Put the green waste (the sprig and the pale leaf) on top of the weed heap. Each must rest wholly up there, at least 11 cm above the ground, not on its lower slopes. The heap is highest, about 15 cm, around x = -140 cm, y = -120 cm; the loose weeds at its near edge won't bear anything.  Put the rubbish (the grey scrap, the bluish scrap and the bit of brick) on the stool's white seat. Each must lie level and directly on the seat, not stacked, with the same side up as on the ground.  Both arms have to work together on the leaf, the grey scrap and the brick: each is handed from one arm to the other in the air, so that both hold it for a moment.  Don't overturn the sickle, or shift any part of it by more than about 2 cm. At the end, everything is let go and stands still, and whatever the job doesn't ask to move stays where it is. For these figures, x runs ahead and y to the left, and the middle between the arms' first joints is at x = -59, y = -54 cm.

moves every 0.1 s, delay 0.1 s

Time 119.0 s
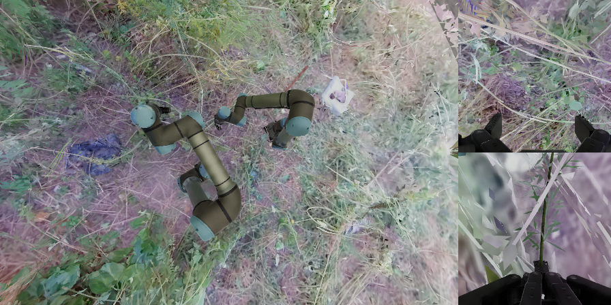C575 R548810339501600501525500403002 L453715329493590542402501483087

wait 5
R500494500
R500489500
R500483501
R499483501
R499488501
R499494500
R499498500
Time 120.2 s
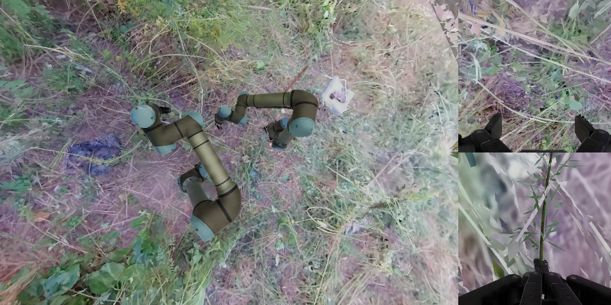C575 R549805339501600501525500403002 L453715329493590542402501483087

R499498500
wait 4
R501499497500498500498
R502497488500494500498
R504494474500487500498
R507492460500480500498
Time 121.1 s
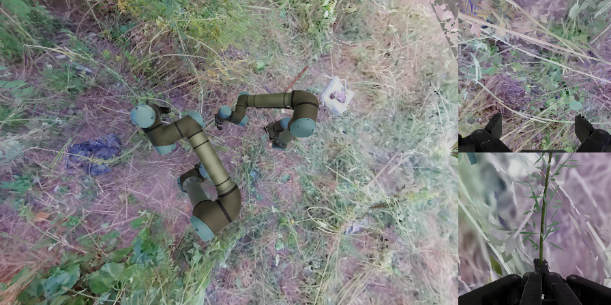C575 R548804337500600501530501405002 L453715329493590542402501483087

R511489448500473500498
R515487438500468500498
R521484429500463499498
R528483423500459499498
R536482419500456499498
